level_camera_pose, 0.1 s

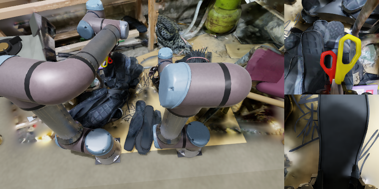R 139 873 599, 7 100 2, -85 7 -53, 63. L -224 693 718, 0 100 -1, -99 0 -11, 19. Camera 914, -1 85 52, 100 1 0
R535718400507600502415507447063 L444673430500600499401500489019

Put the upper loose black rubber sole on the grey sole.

R535721400507600502415507447023 L444673430500600499401500489000
